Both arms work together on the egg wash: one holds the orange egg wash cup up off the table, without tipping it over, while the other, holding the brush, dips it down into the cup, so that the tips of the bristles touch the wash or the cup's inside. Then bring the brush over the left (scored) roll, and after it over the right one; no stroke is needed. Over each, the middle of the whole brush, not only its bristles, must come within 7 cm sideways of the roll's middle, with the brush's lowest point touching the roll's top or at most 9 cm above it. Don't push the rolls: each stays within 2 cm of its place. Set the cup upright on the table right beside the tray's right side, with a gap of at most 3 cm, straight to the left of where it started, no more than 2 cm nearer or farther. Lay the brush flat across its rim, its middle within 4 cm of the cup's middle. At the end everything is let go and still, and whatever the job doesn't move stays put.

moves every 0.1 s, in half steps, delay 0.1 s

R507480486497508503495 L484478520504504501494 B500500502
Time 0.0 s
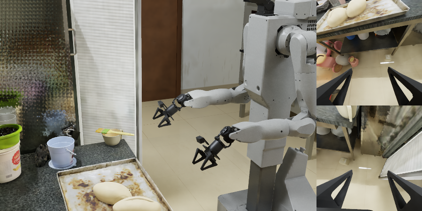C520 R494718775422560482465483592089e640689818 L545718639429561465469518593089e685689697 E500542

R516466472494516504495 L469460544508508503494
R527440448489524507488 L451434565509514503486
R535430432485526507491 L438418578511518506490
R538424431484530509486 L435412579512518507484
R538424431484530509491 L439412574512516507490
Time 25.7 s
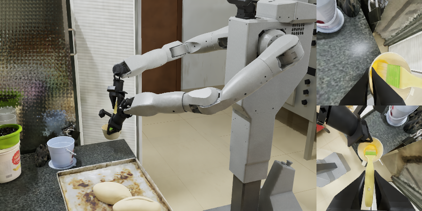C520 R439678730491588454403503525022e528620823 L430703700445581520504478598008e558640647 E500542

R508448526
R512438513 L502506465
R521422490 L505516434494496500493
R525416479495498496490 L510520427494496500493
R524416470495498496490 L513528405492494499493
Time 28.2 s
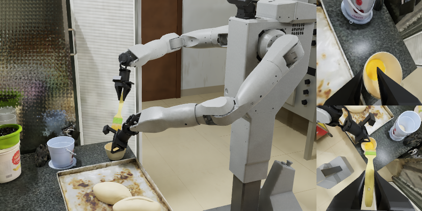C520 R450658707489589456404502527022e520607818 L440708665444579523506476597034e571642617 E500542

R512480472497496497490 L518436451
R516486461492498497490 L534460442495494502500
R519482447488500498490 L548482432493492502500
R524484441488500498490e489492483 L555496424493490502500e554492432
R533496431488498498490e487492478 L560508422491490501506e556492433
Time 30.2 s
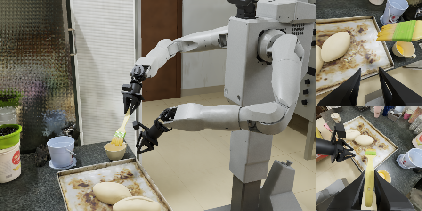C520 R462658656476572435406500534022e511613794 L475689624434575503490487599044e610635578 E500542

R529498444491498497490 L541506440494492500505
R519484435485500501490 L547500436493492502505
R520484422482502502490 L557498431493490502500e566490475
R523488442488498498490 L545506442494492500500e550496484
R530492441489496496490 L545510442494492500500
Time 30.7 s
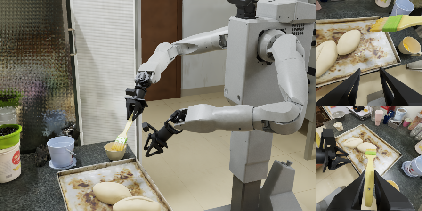C520 R467659642473566430407500536022e510616784 L485687613432573498485489598048e621632573 E500542

R526492433488498498490 L554512445494492500500
R524494423485502501490 L558502434493490502500
R526490441488498498490 L543506445492492499500
R527488442491496497490 L543502441492492499506
R521486435492498499490 L548496439493490502506
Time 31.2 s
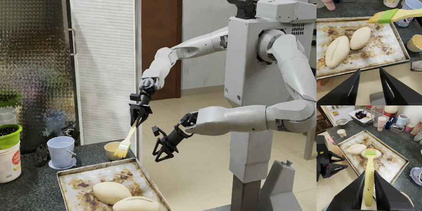C520 R472661628472561426407502537022e510622774 L495687602431572492480492598049e633628569 E500542

R519486424489500500490 L558494434493490502500
R524482441491496497490e508520456 L546504442494492500500
R526482441492496497490e510520455 L545504442494492500500
R525494437494498498490 L548498439493492502500
R525498426494498498490 L558498434491492501500e559474490
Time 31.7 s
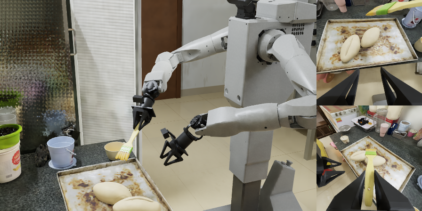C520 R474659614469557423408502539022e512626762 L504685592430570486475494597053e642623565 E500542

R528492442495496496490 L543500445492492499500e545482493
R526492441494496498490 L547506447494492498506
R521502437494496498490 L557508444494492498506
R518508428494498498490 L561500437493490502500
R522502446495496496490e519518454 L548502443492490499500
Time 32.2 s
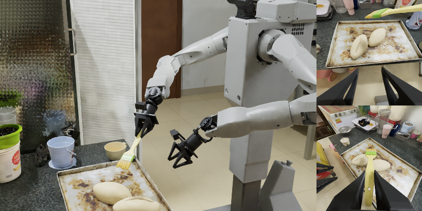C520 R478662601468556423408502539022e514628750 L513683583428567481471496596057e652618563 E500542

R525510448495496496490e523520455 L538502454494494498500
R522524446495496496490 L534502459496494499500
R520540439 L538502459496494501500
R522516453495496496490 L532504465494494498500
R526514452495496496490 L520504473494496498500
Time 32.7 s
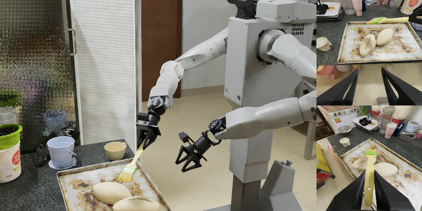C520 R481670588468555423408502539022e519632737 L520683574429566476467498594058e659612562 E500542

R519518454495496496490 L511504487
R509526457 L507504492
R518520457 L507504492
R518508468 L508504490
R513502475 L507504492
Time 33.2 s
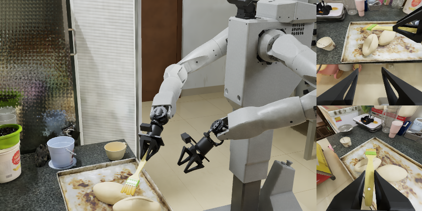C520 R484677579469555423408503539022e524634727 L522682572429566475466499594058e660611562 E500542

R508500477 L506502496
R503502480
R504500482e512506483
R511500483
R515502482497496497490
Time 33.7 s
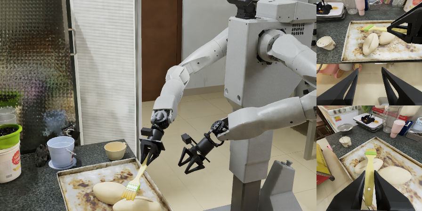C520 R485680576468555422408502539022e527635723 L522683572429566474466500594058e660611562 E500542

R511500483
R506496483
R505490487497496497490
R505488493497496497490
R504488495497496497490
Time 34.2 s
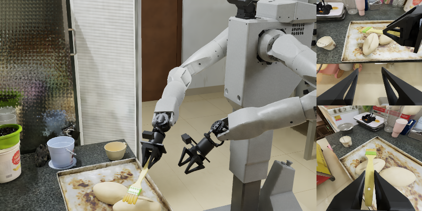C520 R486682573469555423408502539022e529636720 L522683572429566474466500594058e660611562 E500542

R503490497
R503488497
R503488497
R501492498
R501494498
R501494498
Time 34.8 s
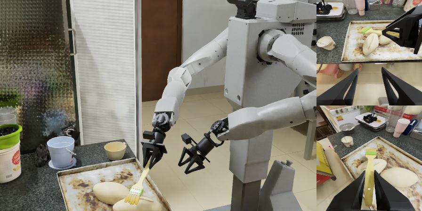C520 R487682573470555422407503537022e529636720 L522683572429566474466500594058e660611562 E500542

R501496498
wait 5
R484492515
R467486533
R443486552
R429484559
R441486551
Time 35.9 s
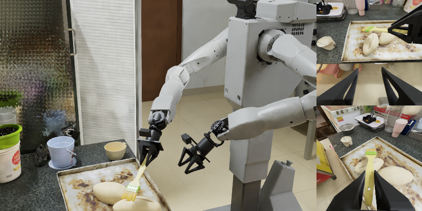C520 R481681579471554421407504537022e526635725 L522683572429566474466500594058e660611562 E500542

R449492547
R448496549
R455496543
R449498547e492502533
R442504553e492504533
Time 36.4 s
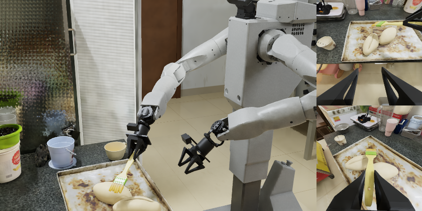C520 R469679589471554421407504537022e521634734 L522683572429566474466500594058e660611562 E500542

R449508547
R458516544
R462516541
R472508554497502503490
R484506569492502504490
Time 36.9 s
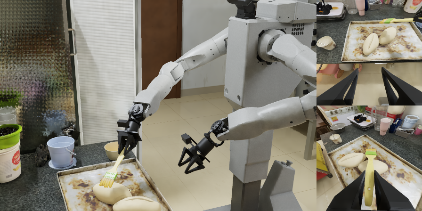C520 R459680599471554421407504537022e519634741 L522683572429566474466500594058e660611562 E500542

R488512585492502504490
R486518591494504504490
R487512587494504504490e509526586
R491506582492502505490e513524581
R493510583490502503490
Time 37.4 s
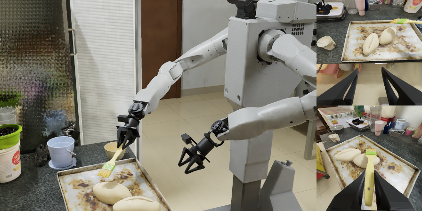C520 R455681618467546418408503538022e519638760 L522683572429566474466500594058e660611562 E500542

R500518581493500502490
R496516582492502504490
R491512582494502506490
R491510582492502504490
R492512580492502504490e524514568
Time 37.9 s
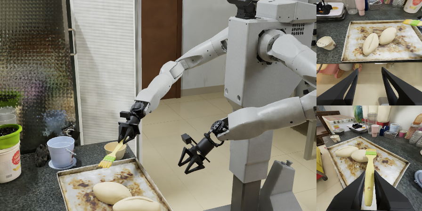C520 R455684635466539414408503538022e522641777 L522683572429566474466500594058e660611562 E500542

R491514582492502504490e529516566
R498522580492500504490
R501526579494500504490
R497524580494502504490
R495520579492502504490
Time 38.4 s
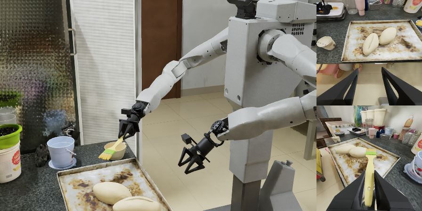C520 R453687654464530412408503539022e527644792 L522683572429566474466500594058e660611562 E500542

R495520579492502504490
R493522578492502504490
R495524577492502504490e532510546
R494526574494502504490e534512540
R498530570495502502490
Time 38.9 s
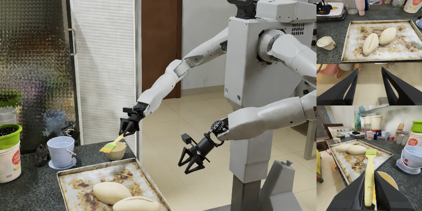C520 R452690671462521410408502539022e532645804 L522683572429566474466500594058e660611562 E500542

R501530560
R497522548497502501490
R495512532
R495508526497500501490
R496504522
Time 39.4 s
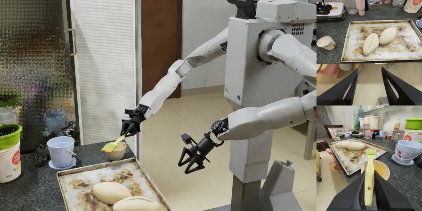C520 R452697683462519409408502539022e537646810 L522683572429566474466500594058e660611562 E500542

R496504522497502501490
R494504521
R494506521498502499490
R497506520
R498504518
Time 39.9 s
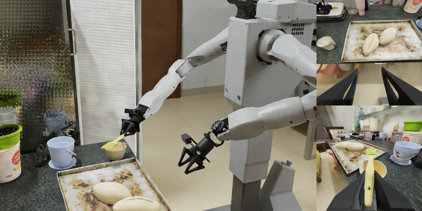C520 R451697686462516409408502539022e538646811 L522683572429566474466500594058e660611562 E500542

R496502516497502501490
R497500509
R498500506
hold
hold
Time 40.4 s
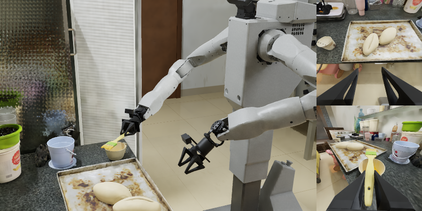C520 R451698688461515409408502539022e539646812 L522683572429566474466500594058e660611562 E500542

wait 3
R498516506504498501490
R496532511507496505490
R497536509506496506490
R501532503505496504490
R504516495
R505504493
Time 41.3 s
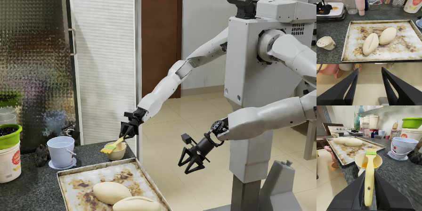C520 R449705692462517409408498539022e539647811 L522683572429566474466500594058e660611562 E500542

R504500495500498500525
R504500495500500500525
R503500497500500500522
R503498497
hold
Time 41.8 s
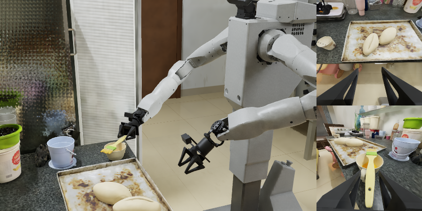C520 R450705691462517409407498538045e539647811 L522683572429566474466500594058e660611562 E500542

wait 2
R510482521
R520466544
R528446563508504496500
R511462557510508495500
R513446558513508494500
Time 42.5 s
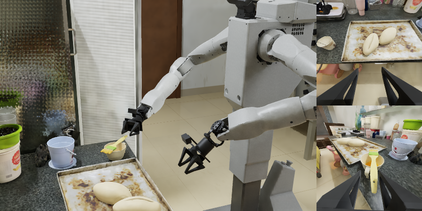C520 R455700697462520410408498538045e541643820 L522683572429566474466500594058e660611562 E500542

R518436549519514488500
R530420547525514484500e522434574
R514428550524516487500e519444560
R507438539519514490500
R513478522512506491500
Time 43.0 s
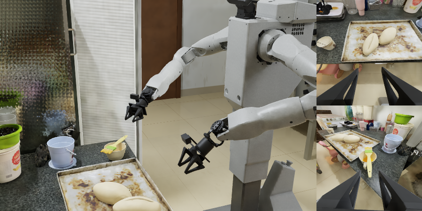C520 R458685709454539420413499550045e545631835 L522683572429566474466500594058e660611562 E500542

R509490505
R503496497
hold
R501496498
R501496498
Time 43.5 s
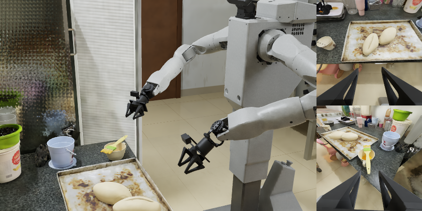C520 R459683711453543423414499551045e545628837 L522683572429566474466500594058e660611562 E500542

hold
hold
hold
hold
hold
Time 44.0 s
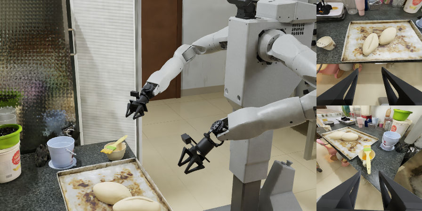C520 R459683711453543423414499551045e545628837 L522683572429566474466500594058e660611562 E500542

hold
hold
hold
hold
hold
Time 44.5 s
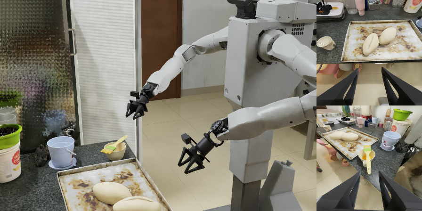C520 R459683710453543423414499551045e545628837 L522683572429566474466500594058e660611562 E500542

done
